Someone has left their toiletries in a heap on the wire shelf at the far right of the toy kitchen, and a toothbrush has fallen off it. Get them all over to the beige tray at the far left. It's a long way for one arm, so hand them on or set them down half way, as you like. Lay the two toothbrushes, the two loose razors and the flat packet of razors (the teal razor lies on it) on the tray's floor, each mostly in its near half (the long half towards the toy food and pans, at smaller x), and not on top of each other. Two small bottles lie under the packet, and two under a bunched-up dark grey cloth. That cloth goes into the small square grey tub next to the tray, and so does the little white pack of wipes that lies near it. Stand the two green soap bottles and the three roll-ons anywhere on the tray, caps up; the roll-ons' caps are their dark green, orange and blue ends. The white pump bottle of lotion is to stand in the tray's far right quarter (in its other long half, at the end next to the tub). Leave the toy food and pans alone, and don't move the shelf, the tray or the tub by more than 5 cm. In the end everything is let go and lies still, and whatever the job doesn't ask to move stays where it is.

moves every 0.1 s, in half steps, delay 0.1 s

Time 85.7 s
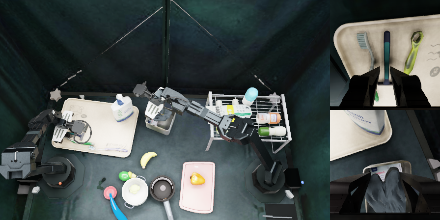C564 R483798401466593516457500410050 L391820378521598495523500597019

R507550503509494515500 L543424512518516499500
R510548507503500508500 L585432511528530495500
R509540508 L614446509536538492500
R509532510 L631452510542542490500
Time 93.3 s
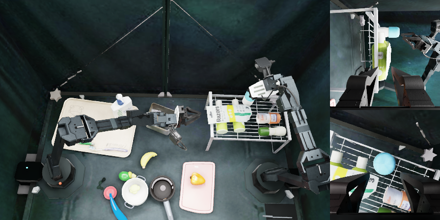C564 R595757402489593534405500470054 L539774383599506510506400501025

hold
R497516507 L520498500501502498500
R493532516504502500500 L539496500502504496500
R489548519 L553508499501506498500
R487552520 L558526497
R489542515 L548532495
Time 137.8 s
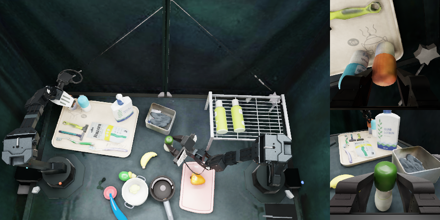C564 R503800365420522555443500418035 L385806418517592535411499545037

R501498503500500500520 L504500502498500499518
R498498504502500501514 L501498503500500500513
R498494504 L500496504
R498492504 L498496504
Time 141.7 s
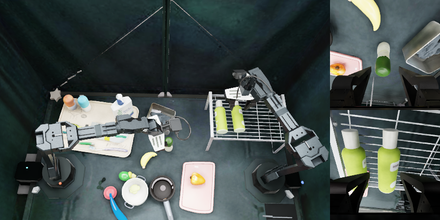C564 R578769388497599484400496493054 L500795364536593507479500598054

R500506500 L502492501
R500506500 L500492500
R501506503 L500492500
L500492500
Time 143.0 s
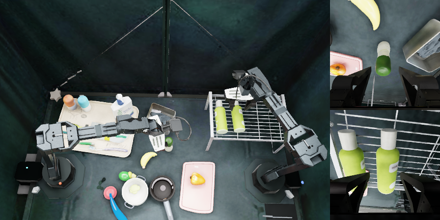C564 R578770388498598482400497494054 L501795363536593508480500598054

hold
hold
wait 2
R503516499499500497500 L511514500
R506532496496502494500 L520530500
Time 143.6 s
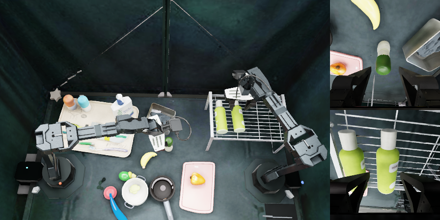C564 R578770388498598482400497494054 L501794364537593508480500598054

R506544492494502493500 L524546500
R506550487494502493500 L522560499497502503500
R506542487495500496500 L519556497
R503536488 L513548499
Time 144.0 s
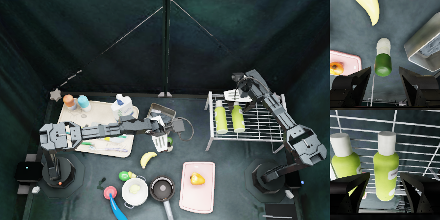C564 R579776388500598481400499495054 L504798364539592508481500598054

R503530488 L506536501
R503528488 L503528499
R503520488 L501522498
R502512490 L498522499
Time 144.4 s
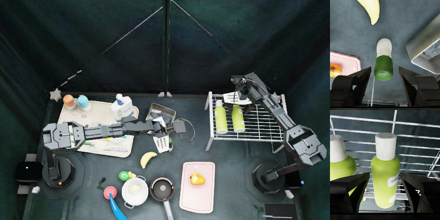C564 R579779388500598480400499496054 L506801364539592507481500598054

R501508492 L498520499
R501508492 L498520499
R501508492 L498518499
R502508490 L500510500
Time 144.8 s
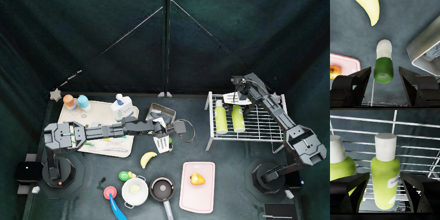C564 R579780388500598480400499496054 L506802364538592507481500598054

R501504492 L500506500
R498502495
hold
hold
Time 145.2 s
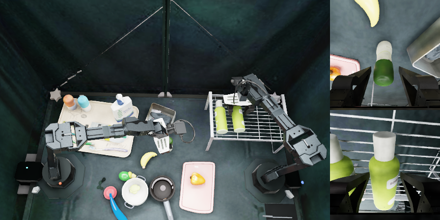C564 R579781387501598479400500496054 L506803364537593507481501598054

hold
hold
hold
R501498498501500498492 L500498500502500501492
R501500498501500498492 L500498500502500501492
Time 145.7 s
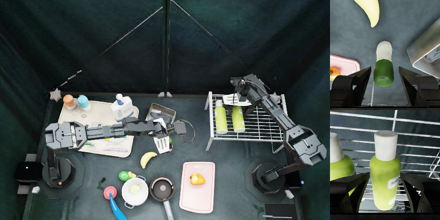C564 R579781387501598479400500495053 L505804364537593507481500598053

R501500498500502500484 L501500498500500500484
R502500501500502500484 L501500498501498498484
R500500500500502500484 L501500498501498498484
R499500502500502500492 L501502498500500500484
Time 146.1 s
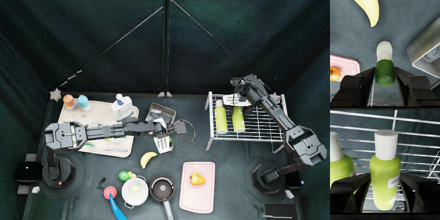C564 R579781386502598480400501495045 L506803364537593507481500598037

R502500501500502500492 L498500499500500500492
R499500502500500500492 L496502498499500502492
L498502499499500502492
hold
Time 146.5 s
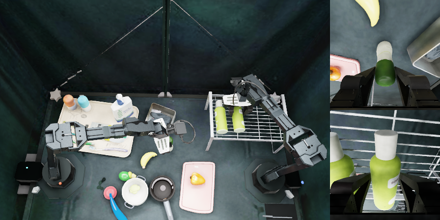C564 R579781386502598480400501495044 L506803364537593507481500598037

hold
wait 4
R500480500 L497480501
R500460500501500503490 L497460503
R498432490511496514490 L469438510501494498490
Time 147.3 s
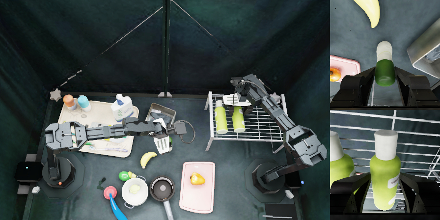C564 R579780386502598479400501495044 L505803364535593507481500598037

R495412481524492524490 L442418518500490496490
R482404470535486535490 L400420528501484494490
R471410466541482542490 L368438538502478496490
R438428466541478546490 L352456540501474498490
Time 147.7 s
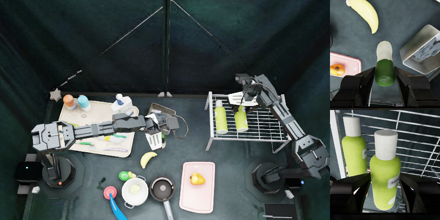C564 R578766382488599493401488489044 L494792366536593508477500597037

R412446468539474546490 L350470537501474498490
R380466469532472547490 L346482537500470500490
R362476472529472548490 L347488535500468500490
R353492471527472547490 L347496535499466502490
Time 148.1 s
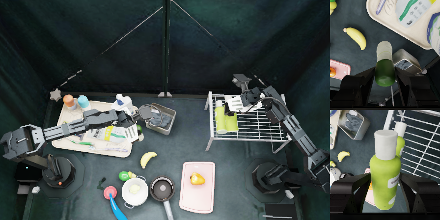C564 R561756377461591511411465471044 L469786372535593514461500592037

R352502470530472546490 L348502534499462502490
R360516471533472543490 L347508535499456502490
R371528476536474542490 L348516538498452504490
R385542478539478537490 L357522553498444504490
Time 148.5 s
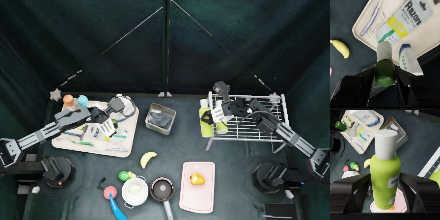C564 R536756372435574519430451448044 L442785378531592522441500581037

R395552480540482533490 L363528564497440503490
R406560476543486527490 L377532577497438503490
R415566474542488525490 L387532584497440501490
R427570477544492519490 L406534579499448502490
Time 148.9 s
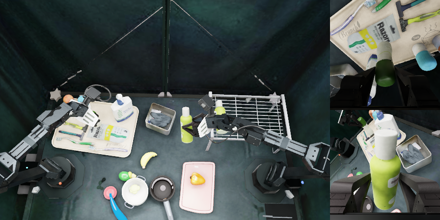C564 R518764368420554526446454429044 L419787390522592532417500555037

R436574483545496517490 L418538571497456503490
R444578488547502512490 L443546549497470503490
R453580492549506508490 L459552534497478501490
R467580501546514505490 L478552516497488501490
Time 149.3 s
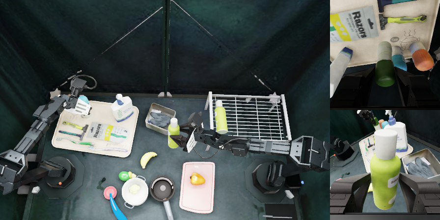C564 R507777365414536537452471417044 L407792401513592537406500534037

R478582506548516501490 L486548507495494502490
R490574507542514499490 L491542500495496502490
R498570504537512496490 L492540499
R502552505525506498490 L493540497
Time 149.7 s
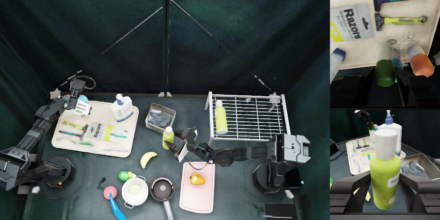C564 R503790365418524552445493417044 L405797403512592537405500531037

R504542502513502499490 L493538497
R504532500507500499490 L493530497
R503528497 L493522497
R502526496 L493518497
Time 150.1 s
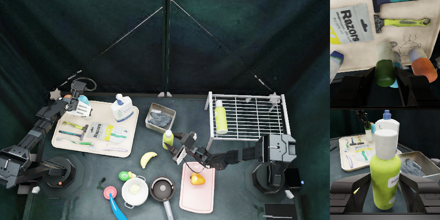C564 R503797366420521556443500418044 L405801403512592538405500531037

R502526495 L493516497
R504526495 L493516497
R502524495 L493516497
R504518495 L495512498
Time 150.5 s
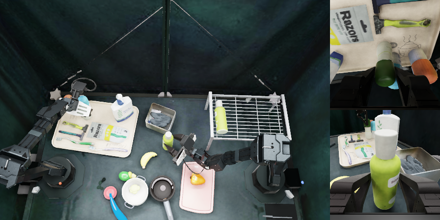C564 R502801366420521556443500418044 L405801403512592537405500530037

R504510495 L496506498
R504504495 L499504497
R504504495
R504504495
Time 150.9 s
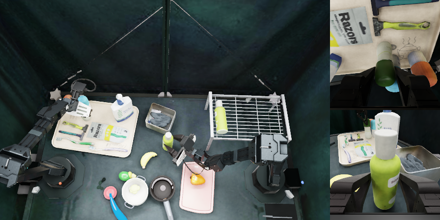C564 R502802366420521556443500418044 L404803403511593536404500529037

R504504495
R503502497
hold
hold
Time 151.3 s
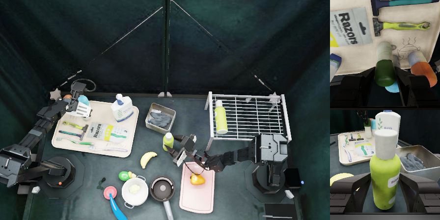C564 R503802366419520555444501417044 L404803403511593536404500529037

hold
hold
R500500500500500500514 L500500500500502500518
R498498499499500502511 L500500500500502500518
R500500500500500500508 L499500502500500500513
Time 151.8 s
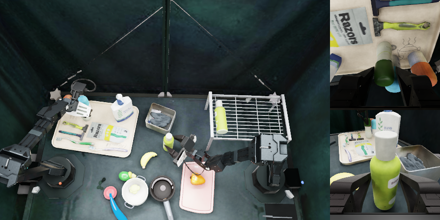C564 R503802366419520555444501417050 L404803403511593536404500529047

hold
hold
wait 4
R512498492 L501484494
R522494484 L499470488
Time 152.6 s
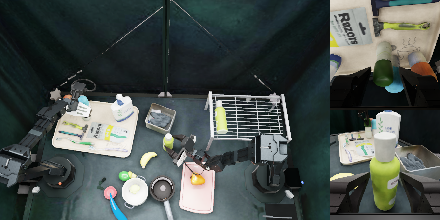C564 R503803365419521555444500417054 L404803402511593535404500529054

R532486477 L497454488
R536478472 L497444488
R537466475490498502500 L511428479504508500500
R532454477479496504500 L526416470504514500500
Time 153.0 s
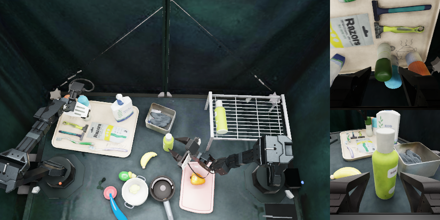C564 R508802361419522555444500417054 L403797399510594534404500529054

R517436492469492502500 L566412455504532500500
R504426506461488498500 L596414442502544501500
R506416527462490497500 L616428431500552500500
R507404534467492496500 L624440428500554500500
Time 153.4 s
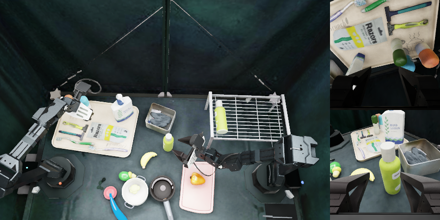C564 R511792359416533544450485415054 L415784391516594531412499548054

R519404537470494493500 L630460433500552500500
R531406540472498490500 L637478438497550501500
R543414545469504486500 L642490445496546500500
R553420547466508483500 L646494451496542500500
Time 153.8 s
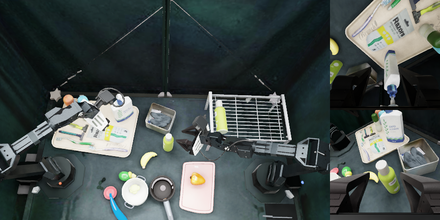C564 R516779364417546532451470418054 L438779379524594523432499573054

R563434550463512479500 L649496454498538499500
R570440550458516477500 L650496457500536496500
R577446549454520475500 L653496460501536494500
R585448550451524476500 L651496464503536493500
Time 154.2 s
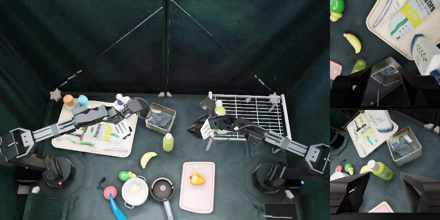C564 R528770371428565524440459431054 L463780372527595515451500587054

R597452547452524475500 L641500468503534493500
R605454544450526474500 L632500468504530491500
R602466541450526474500 L612500475502524490500
R599476539450526474500 L597500477502522490500
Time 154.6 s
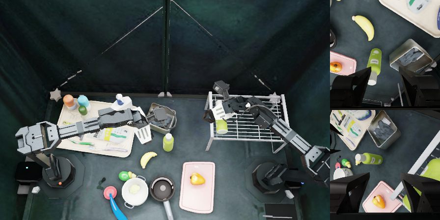C564 R545764378443582511424453455054 L486783367532594510469500595054

R581490534454524475500 L579496480503518493500
R567500532458522477500 L562494483503514493500
R547510527464518482500 L537488486503510493500
R534518528470516484500 L520482489501504494500
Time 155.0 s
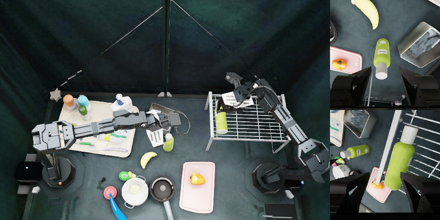C564 R560764383458590493412457479054 L498786365534594508478500598054

R522518525476512490500 L512478492501502494500
R515518520482510492500 L508480492501502494500
R508508517491508496500 L506480492
R503498512 L506482492
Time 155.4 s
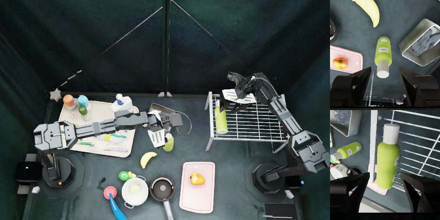C564 R564768385464592482408462491054 L500786365535594507479500598054

R500494511 L505482493
R500492511 L504482495
R500492511 L501486498
R500492511 L498488499
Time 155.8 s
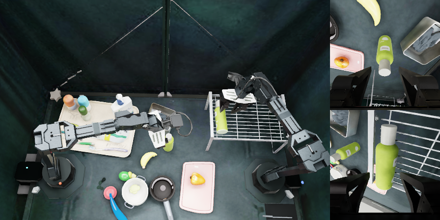C564 R564769385464592482408463492054 L500785364536593507479500598054

R499494508 L497490501
R498496504 L498494499
hold
hold
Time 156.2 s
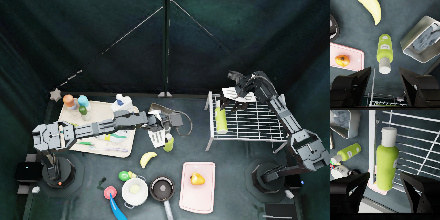C564 R564768386464592483408462492054 L500784364537593507479500598054

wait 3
R496520500496502498500 L510516502
R490540498493504497500 L520532504500502500500
R487552494492504494500 L526546505
R486556487490502493500 L528560506
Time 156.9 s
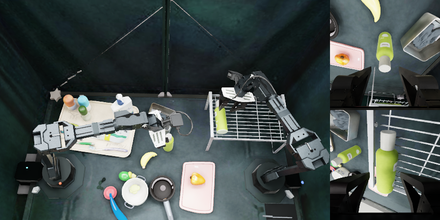C564 R563771388464591482407462496054 L502784364539592508480500598054

R488548484493500495500 L520556504
R488540484495498496500 L516548503
R489532484 L508536501
R491530485 L503530499
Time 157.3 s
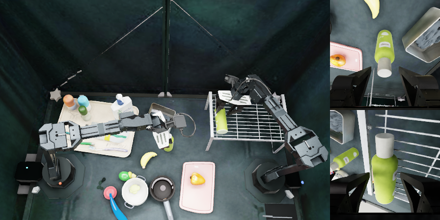C564 R562777387465592480407464498054 L505790365539592508480500598054

R494524484 L499526497499502506500
R497516488 L499524497
R499512488 L499524497
R499512488 L499524497
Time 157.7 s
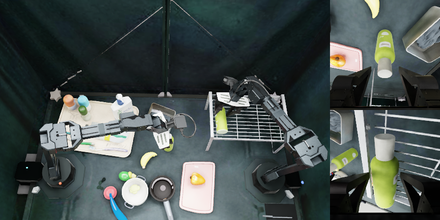C564 R561779387465592480407464498054 L506790365539592508480500598054

R499510488 L498518499
R499510488 L497512501
R498508490 L497508501
R499504493 L497504501
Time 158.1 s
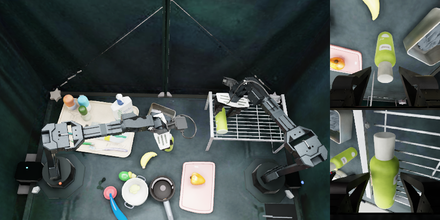C564 R561780386466592479407464498054 L506793365537592507481500598054

hold
hold
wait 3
R500498500500500500492 L501498503501500498492
R500500500500500500492 L500500500498500499492
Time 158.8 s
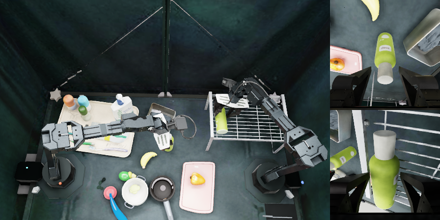C564 R560780385466592479406465498053 L506793365537593507481500598052

R500500500500500500484 L503500499498500499484
R500500500500500500484 L501498498500500500484
R502498501500500500484 L500498500500500500484
R502500501500500500492 L501498503501500498484
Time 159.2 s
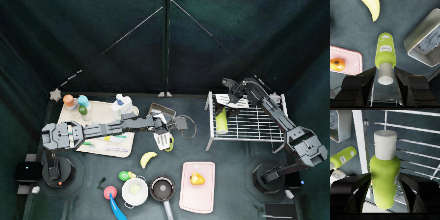C564 R560780385466592479406465498045 L506793365537593507481500598032

R500500500500500500492 L502498501501500498484
R500500500500500500492 L500498500500500500484
L500498500500500500492
L500498500500500500492
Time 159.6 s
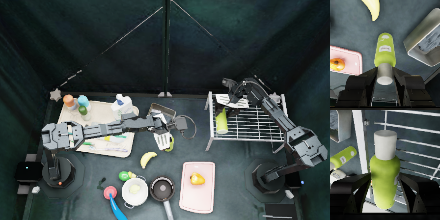C564 R560780385466592479406465498045 L506793365537593507481500598026

L500498500500500500492
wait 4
R500480500 L498478499
R502464501501500503490 L497460501
R507434494516498509490 L469436506501494498490
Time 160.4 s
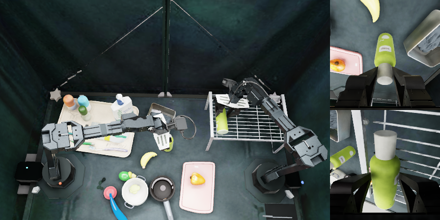C564 R561780385467592478406466497045 L505793364536593506481500598026

R510410491532498516490 L442418512501490494490
R502404486548496525490 L402416520501484492490
R492412483554492530490 L372434529502478495490
R452432479552486536490 L356456530501474498490
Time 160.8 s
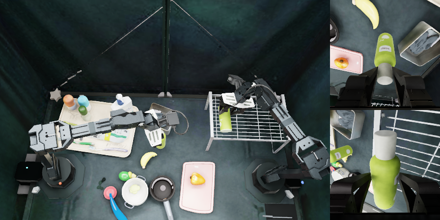C564 R562767382459591494410458489045 L494783366536593508476500597026

R416446478548482541490 L350470528501472498490
R380464476542478543490 L349482530500470500490
R363474475538478543490 L349488530500466500490
R362492470540478539490 L349496534500462500490
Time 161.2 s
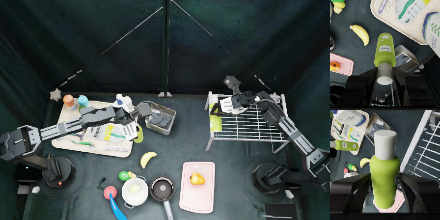C564 R547759379439578512423445466045 L468777371534593514461500592026

R369508469543480536490 L351502535499458502490
R387530470546482529490 L354506543499452502490
R398542473550486524490 L356510550499446502490
R414552473550490520490 L377512577500444500490
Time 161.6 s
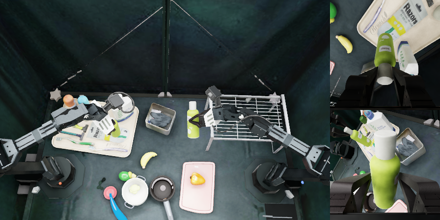C564 R525761373423559522441444442045 L442776377530593523438500579026

R421554470551490518490 L395514600500442500490
R430558471551494514490 L423520617499448502490
R437562474549498513490 L443522624499458502490
R448568484551504509490 L466526616500470500490
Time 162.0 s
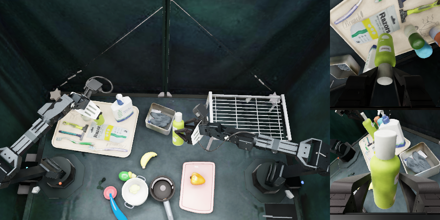C564 R511772367416543533450459424045 L424777394520593532416500554026

R456572490552508505490 L476530605500478500490
R470574498552512501490 L489540576500488500490
R479570502550512500490 L493546551500492500490
R489564504542510499490 L499544528
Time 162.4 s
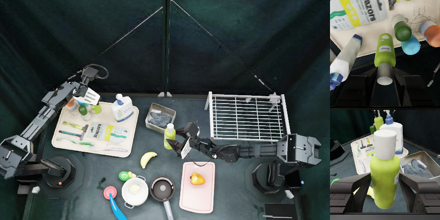C564 R504785365417530547447484417045 L419783409516593534410500543026

R496558505533508499490 L499542513
R499542502522504501490 L498540504
R500530500513500501490 L498538504
R500522500506500501490 L497536501
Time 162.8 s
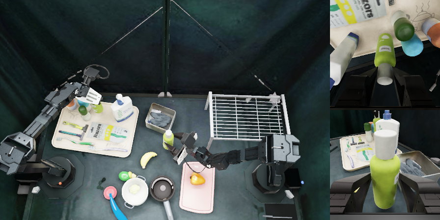C564 R503796365420522555443499418045 L420788412516592535409500542026

R500520500 L497536501
R501518498 L497528501
R500518496 L497520501
R500518496 L497514501
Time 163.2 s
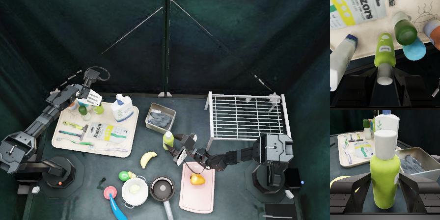C564 R503800366420522556443500418045 L420791412516592535409500542026

R500518496 L497514501
R499508497 L497510501
L497506501
R499496497
